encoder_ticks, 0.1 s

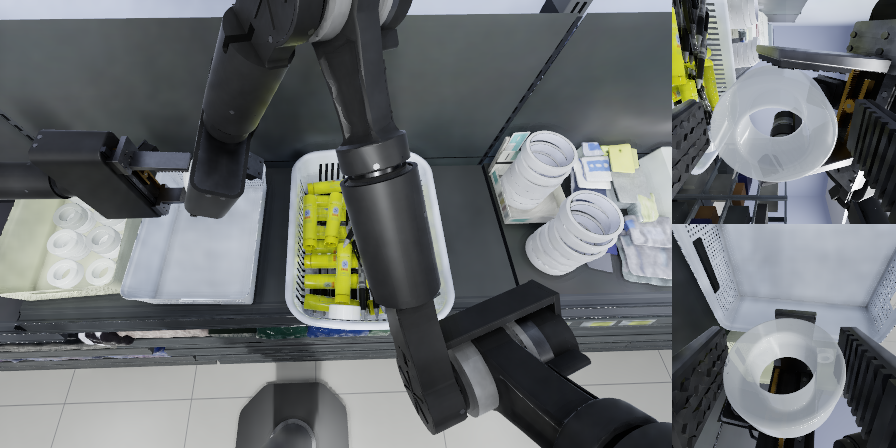R joints -57 100 72 -99 26 112 126, 496 -19 210, 15 47 -87, -99 5 -15, 49. L joints -104 -99 112 -94 -79 70 -22, 497 1 209, 0 -100 0, 1 0 100, 65. Camera 256 -177 554, 45 -3 -89, -3 -100 2
1400,3182,2872,918,2349,3319,3478,49,869,924,3317,976,1152,2843,1798,65

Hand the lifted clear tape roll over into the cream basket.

1400,3181,2870,919,2347,3321,3477,37,868,926,3321,977,1151,2839,1798,41
